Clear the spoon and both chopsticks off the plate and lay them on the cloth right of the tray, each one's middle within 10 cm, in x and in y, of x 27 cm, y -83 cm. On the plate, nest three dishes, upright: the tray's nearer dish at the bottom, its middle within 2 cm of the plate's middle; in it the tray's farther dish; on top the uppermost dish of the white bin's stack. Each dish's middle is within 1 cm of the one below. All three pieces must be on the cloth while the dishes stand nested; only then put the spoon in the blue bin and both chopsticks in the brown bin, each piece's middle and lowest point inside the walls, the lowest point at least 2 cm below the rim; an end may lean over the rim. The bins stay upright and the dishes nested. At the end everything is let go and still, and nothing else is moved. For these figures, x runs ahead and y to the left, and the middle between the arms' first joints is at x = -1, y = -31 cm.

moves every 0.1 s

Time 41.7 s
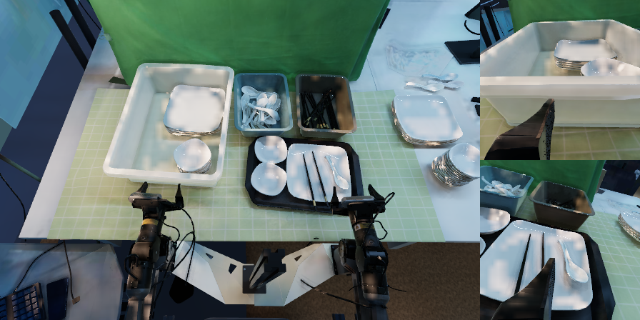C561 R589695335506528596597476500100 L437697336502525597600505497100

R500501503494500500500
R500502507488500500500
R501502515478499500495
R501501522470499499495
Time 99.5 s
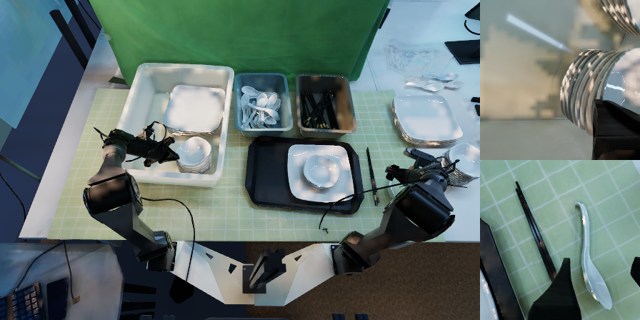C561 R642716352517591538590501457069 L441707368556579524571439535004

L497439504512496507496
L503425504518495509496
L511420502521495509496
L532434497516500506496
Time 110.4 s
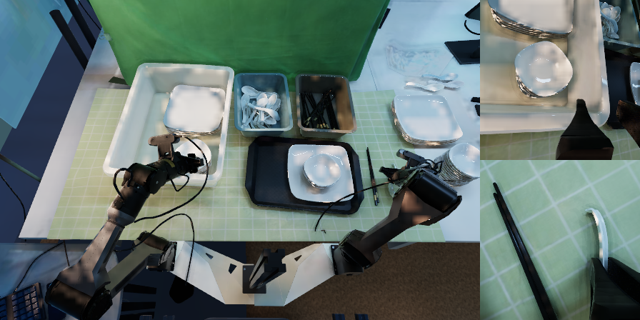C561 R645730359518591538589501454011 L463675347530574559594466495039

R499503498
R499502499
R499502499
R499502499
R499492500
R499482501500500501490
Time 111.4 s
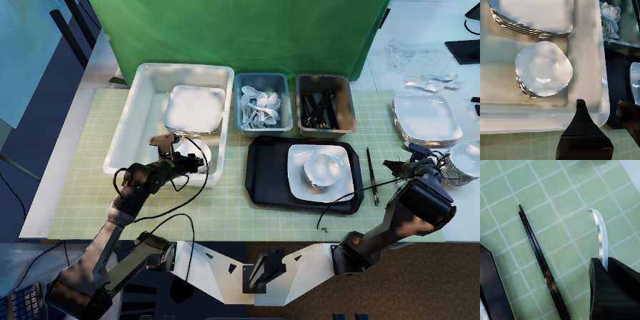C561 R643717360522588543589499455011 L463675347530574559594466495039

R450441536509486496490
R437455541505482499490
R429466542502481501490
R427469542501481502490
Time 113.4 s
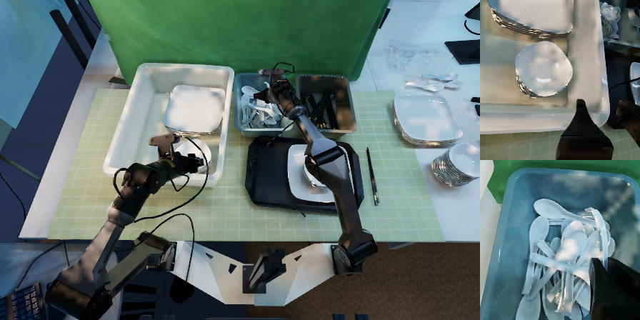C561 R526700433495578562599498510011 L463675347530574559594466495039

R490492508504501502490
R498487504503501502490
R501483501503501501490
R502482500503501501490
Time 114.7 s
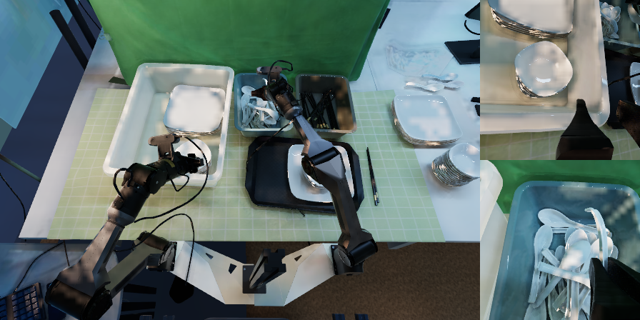C561 R525697434495576565600499509011 L463675347530574559594466495039

R501525498493500499490
R501536498491500499490
R501544498489499499490
R502541499491499500490
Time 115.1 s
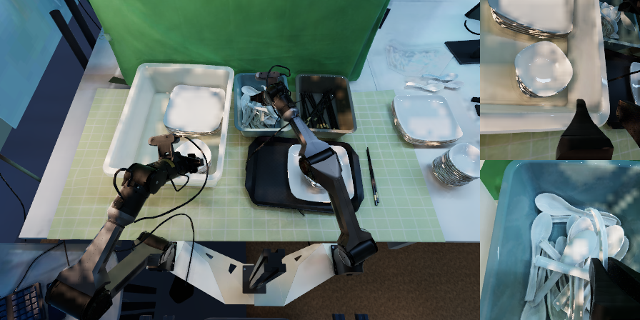C561 R525706433496581558600499508011 L463675347530574559594466495039

R503535500492499500490
R503522500495500500490
R502513501
R502507501499500500518
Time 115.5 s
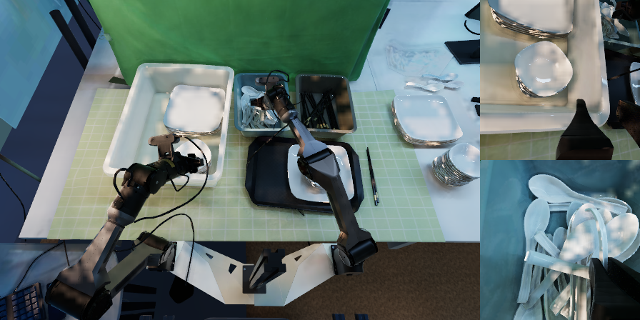C561 R525713433496584554600499508012 L463675347530574559594466495039

R501504501499500501518
R501504501499500501513
R501503501
R501503501
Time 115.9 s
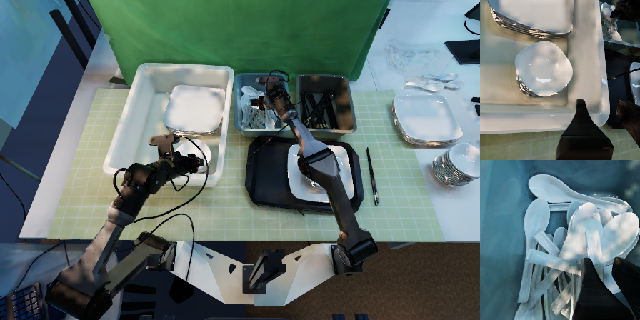C561 R525713433496584554600500508027 L463675347530574559594466495039

R501503501
R501503501
R500502501
hold
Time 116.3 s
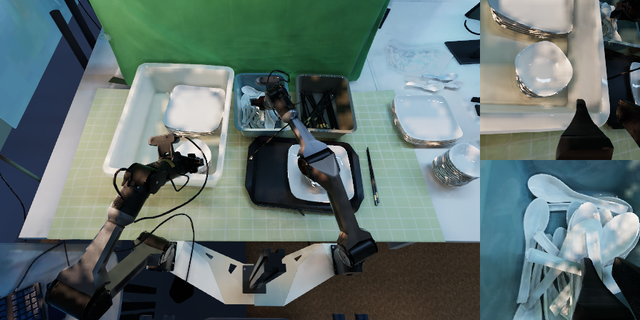C561 R525713433495584554600500508027 L463675347530574559594466495039

hold
hold
hold
hold
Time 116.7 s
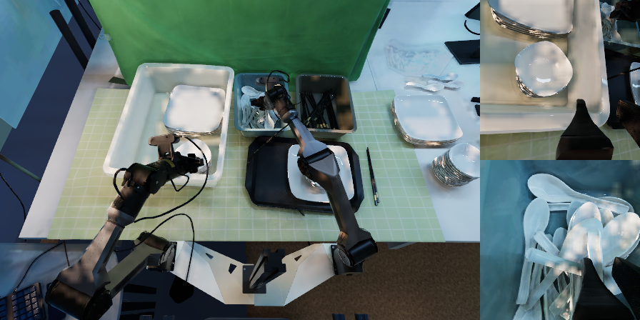C561 R525713433495584554600500508027 L463675347530574559594466495039

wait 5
R501490495
R501480492
R511466481498498498500
R521454471497497497500
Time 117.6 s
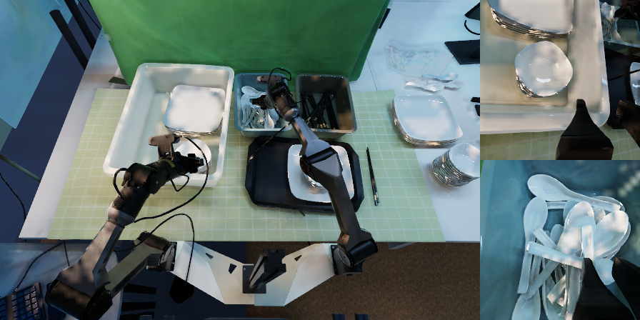C561 R526710431496585553600499509027 L463675347530574559594465495039

R543463461493496495506
R561477456489496493506
R573492455487496493509
R577499455488496494507
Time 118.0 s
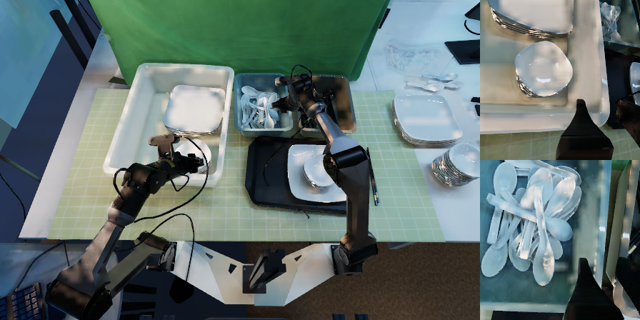C561 R548699415501592540599493514037 L463675347530574559594465495039

R576501454490497496511
R575500454492497498508
R574499455494498500511
R574499455495499500507
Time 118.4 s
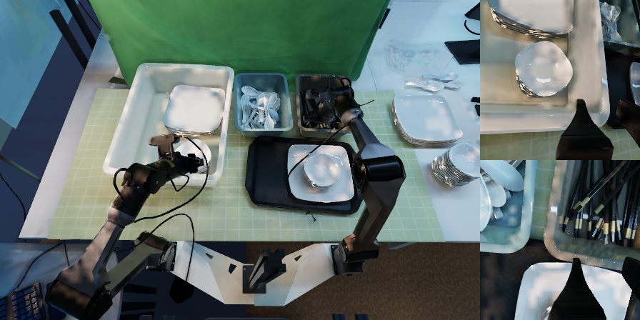C561 R575699399502596529598493516051 L463675347530574559594465495039

R574500455497502501511
R574501455498504501508
R573506454499506501510
R572511453498508502506
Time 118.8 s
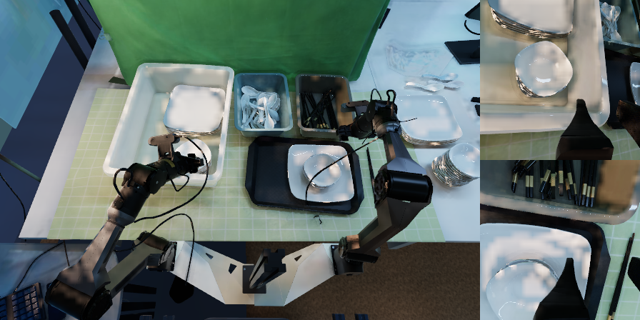C561 R601700383503597524599495510064 L463675347530574559594465495039

R567521452496510503507
R563529451494512504505
R551532457494511505500
R540531463494509505500
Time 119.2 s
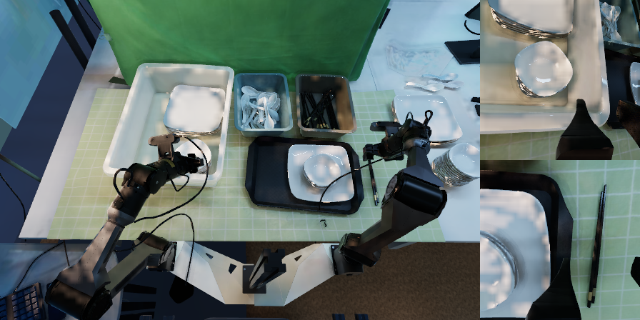C561 R620707368501598518600499498070 L463675347530574559594465495039

R527527474496505503500
R518524480498503502500
R509516489
R503509495
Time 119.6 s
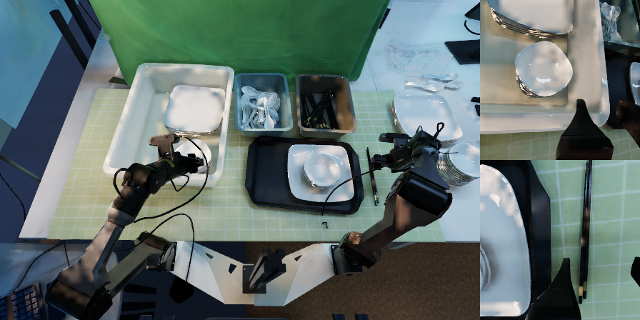C561 R628713360499599514600502494070 L463675347530574559594465495039

R500505499
R499505500
R499505499
R499505499
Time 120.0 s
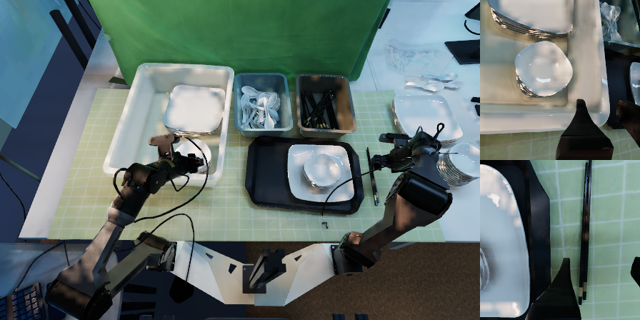C561 R628714360499599515600502494070 L463675347530574559594465495039

R499504499
R499502500
hold
hold
hold
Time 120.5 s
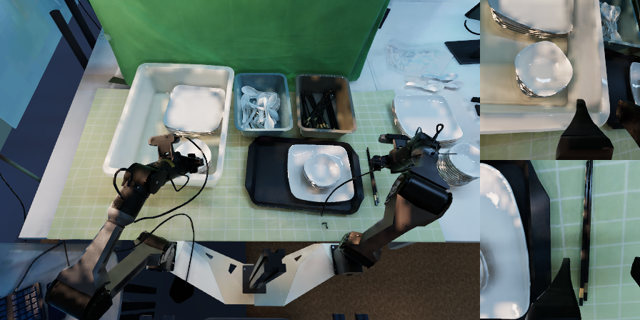C561 R627715360499599514600502493070 L463675347530574559594465495039

R499507495500500500490
R498514490500499500490
R498525482501499500471
R498532478502498499476
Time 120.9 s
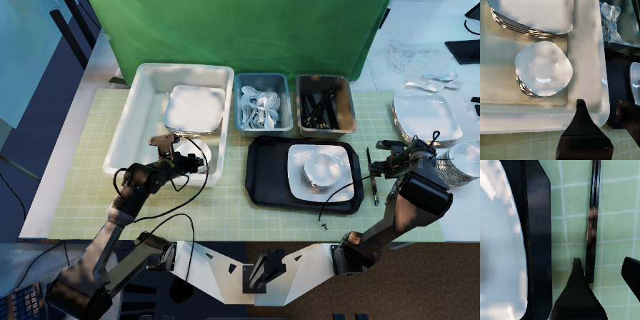C561 R626721356498599514600503494043 L463675347530574559594465495039

R500530484502498499486
R501524492502498498500
R502516499
R501514500
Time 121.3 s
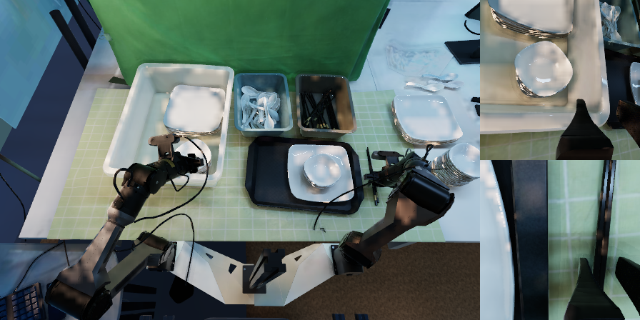C561 R626729352498599515600502495035 L463675347530574559594465495039

R501510500
R501508500
R500505500
R500503500
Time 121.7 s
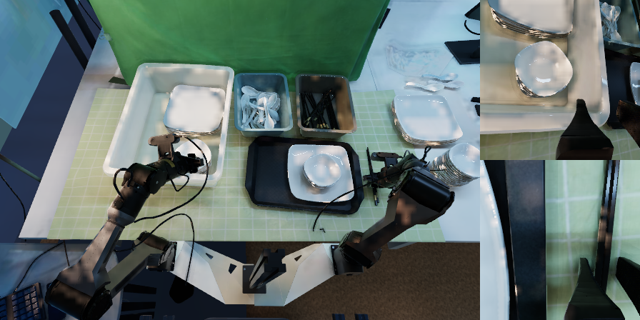C561 R626731352499599516600502495035 L463675347530574559594465495039

R500503500500500500465
R500503500499500500465
R498503499499500501480
R497503498499500501489
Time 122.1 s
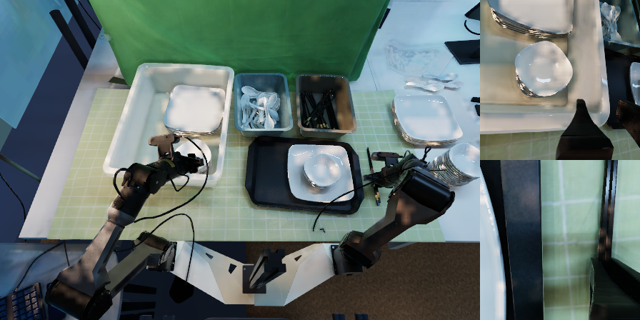C561 R627731353500599517600501495012 L463675347530574559594465495039

R497503498499499501489
R497503498499500501489
R498503498
R498503498
R498503498
R498503498
R498502499
R498502498
R498503498
R498503498
R498492499
R498481500
R498457504505503496490
R499433509511506492490
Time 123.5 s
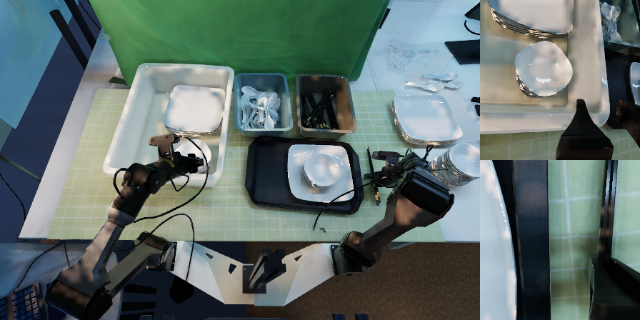C561 R626726352500598517600501493011 L463675347530574559594465495039

R494420526515506489490
R486417539516504490490
R471432554511502494490
R462445562507501497490
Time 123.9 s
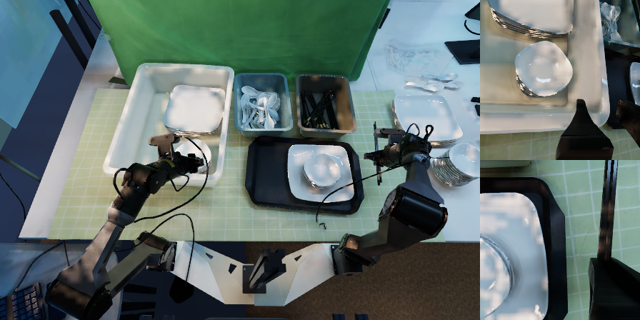C561 R619704366508595530599495490011 L463675347530574559594465495039

R456458569505504499490
R455468570503506500490
R454474572503509500490
R454477572504511500490
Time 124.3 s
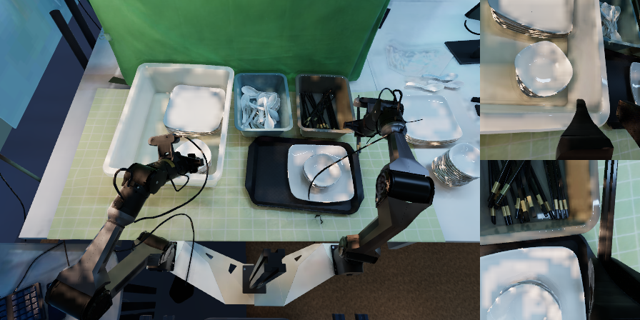C561 R605697388509595531599495486011 L463675347530574559594465495039

R454481573506513500490
R455483573509514500490
R459487569511513500490
R462488564512512501490
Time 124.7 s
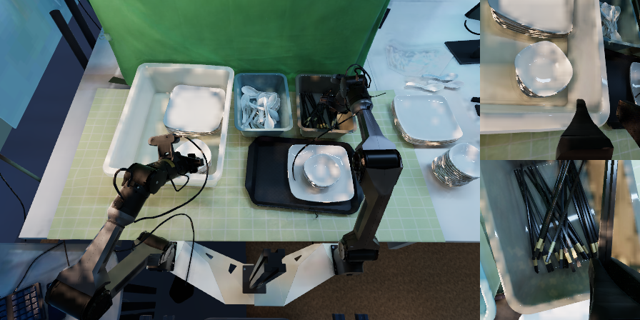C561 R588697413513593534596497473011 L463675347530574559594465495039

R474492546510508500490
R484495530507506500490
R495492514505504499490
R501487507504502499490
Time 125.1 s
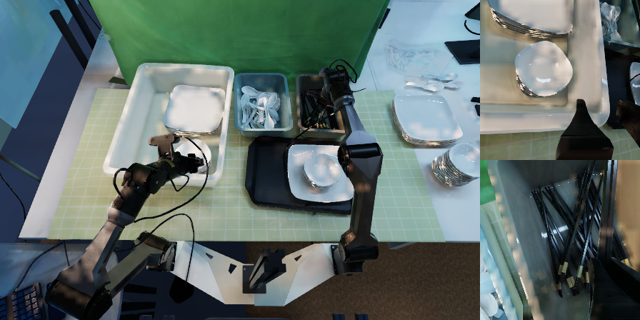C561 R580701425515591538594499467011 L463675347530574559594465495039

R503483503504501499490
R503482503505501499490
R503483502504501499490
R503483502504501499490
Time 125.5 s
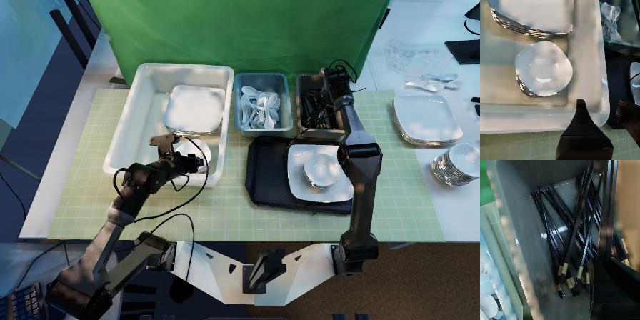C561 R580701425515591538594498466011 L463675347530574559594465495039

R502484502504501499490
R501486501503501500490
R501491500
R500496500
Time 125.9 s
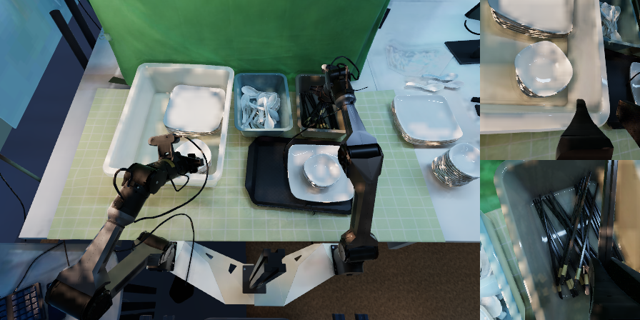C561 R581697426516590541594499466011 L463675347530574559594465495039

hold
hold
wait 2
R500511500498500501490
R501522500495500501490
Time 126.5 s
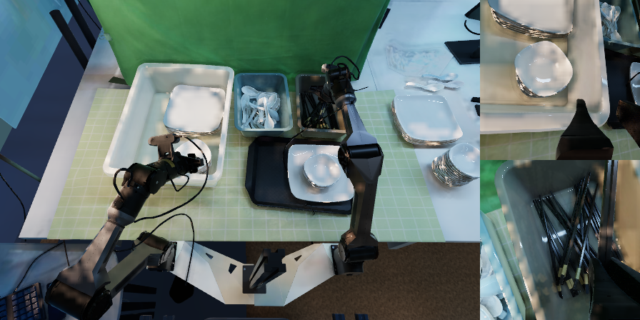C561 R581697426516590541594499466011 L463675347530574559594465495039

R502539501492499503490
R502554501489500504490
R503554501489500504490
R503547500491499504490
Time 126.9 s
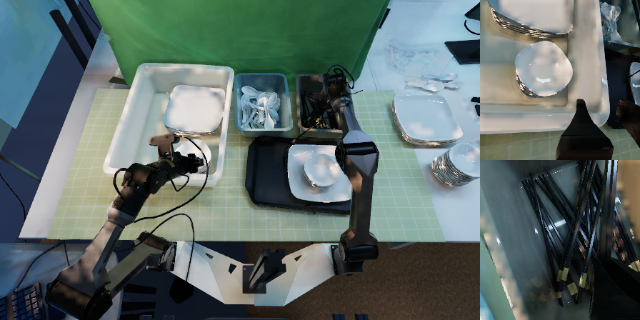C561 R581712426513594531594499465011 L463675347530574559594465495039

R501536500493499503490
R501529500495499503490
R501519501497499502490
R501512501
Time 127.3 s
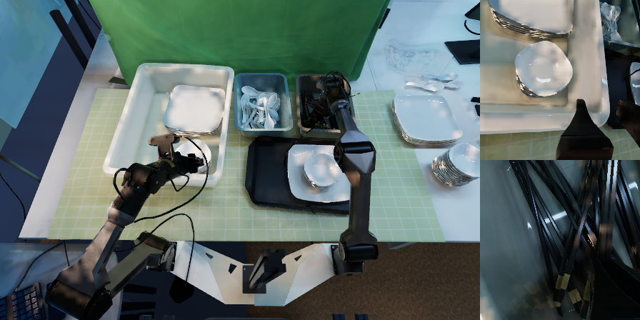C561 R581719425511596526594499465011 L463675347530574559594465495039

R501507501499500501517
R501505502500500501517
R501505501500500501513
R501505501
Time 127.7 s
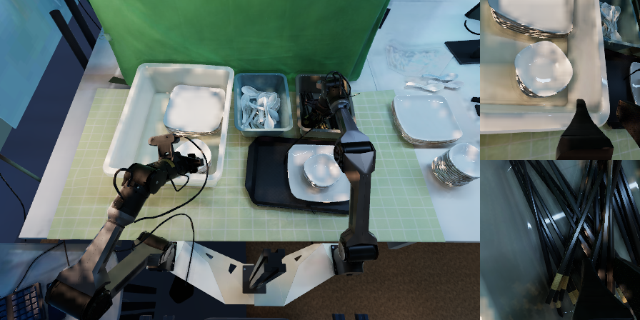C561 R581719425510596526594499465027 L463675347530574559594465495039

R501505501
R501505501
R501502501
hold
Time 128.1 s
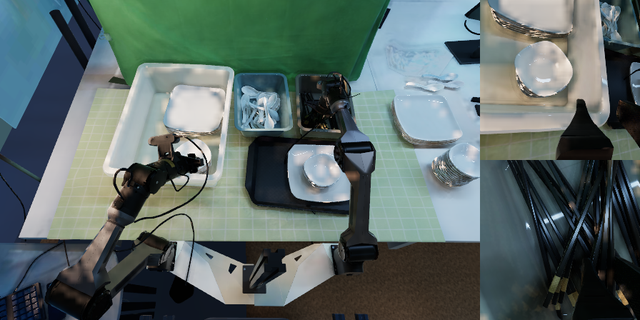C561 R581720425510596526594500465027 L463675347530574559594465495039

hold
hold
hold
R500490498501499500500
R500479497502499500500
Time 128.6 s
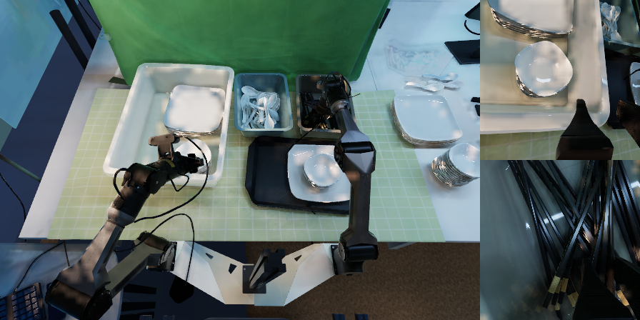C561 R581720425510596526594500466027 L463675347530574559594465495039

R500457491506495500500
R500436485509491500500
R502428466512485498518
R504429451513482497518
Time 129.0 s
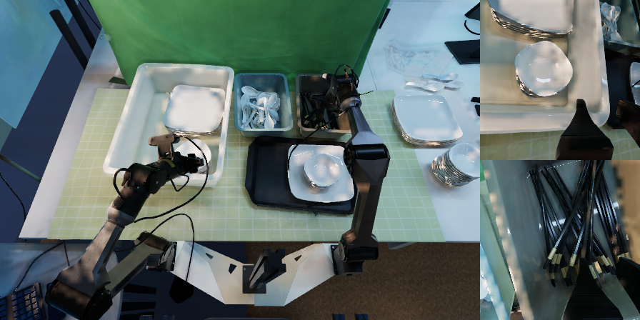C561 R582702418507594535597502477040 L463675347530574559594465495039

R505445441512483497520
R505458439510485497513
R504473452508490497509
R503481465506493498500
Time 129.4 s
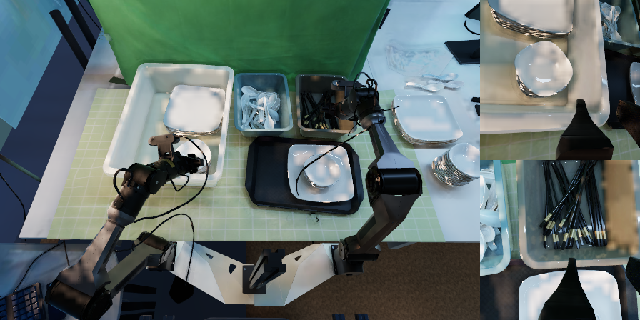C561 R584688400503589545600501492058 L463675347530574559594465495039

R501489482504497499500
R500494492
R499496497
R499497498
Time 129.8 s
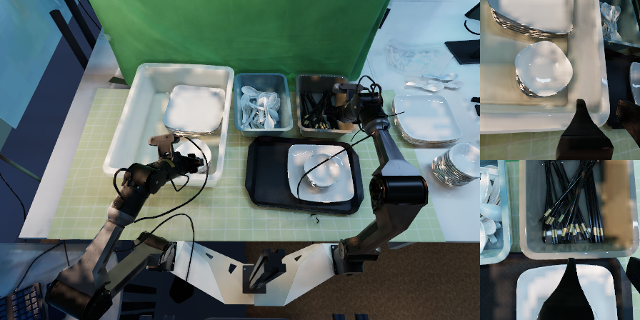C561 R584687397503588547600500494059 L463675347530574559594465495039

R499497498
R499496498
R499497499
hold
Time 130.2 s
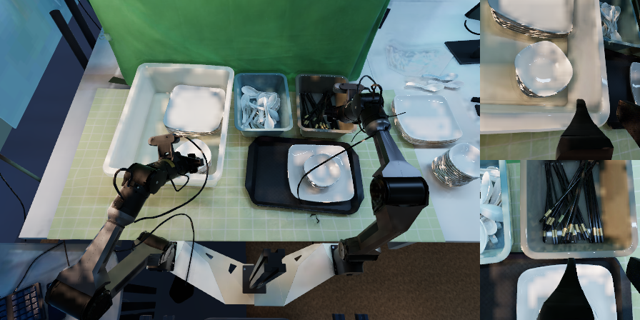C561 R584686397503588547600500494059 L463675347530574559594465495039

hold
hold
hold
hold
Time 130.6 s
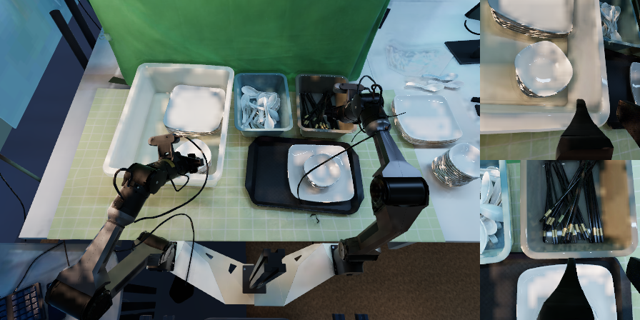C561 R584686397503588547600500494059 L463675347530574559594465495039

hold
hold
hold
hold
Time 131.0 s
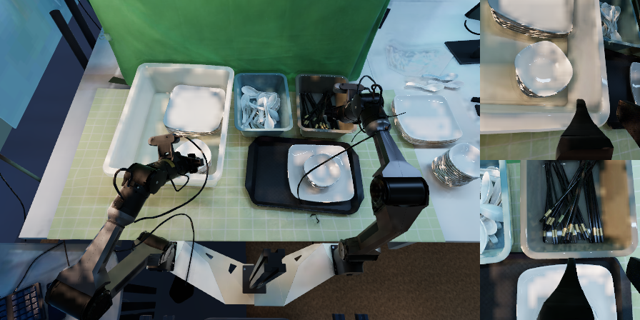C561 R584686397503588547600500494059 L463675347530574559594465495039

hold
hold
hold
hold
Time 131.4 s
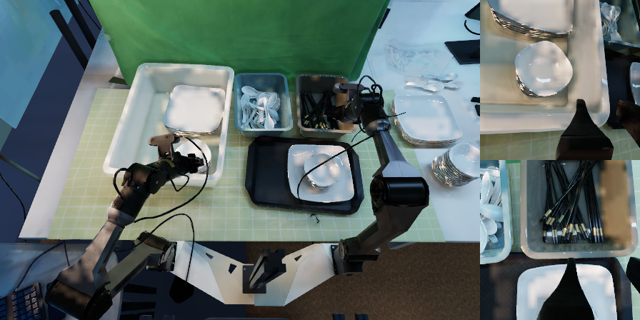C561 R584686397503588547600500494059 L463675347530574559594465495039

done
